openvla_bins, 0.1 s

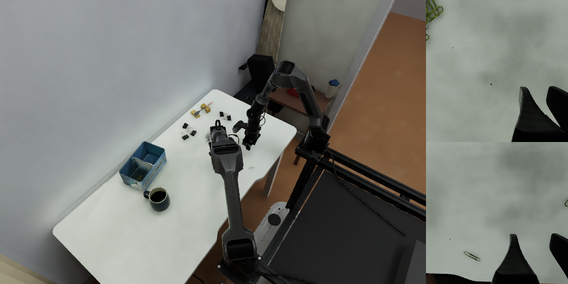R 193 17 1387, 2 69 72, 62 -58 54, 42. L 21 100 1276, 1 63 77, 43 69 -58, 25. Camera 1120, 0 -64 -77

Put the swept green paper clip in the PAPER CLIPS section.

127 121 135 129 138 142 107 143 129 131 128 132 132 67
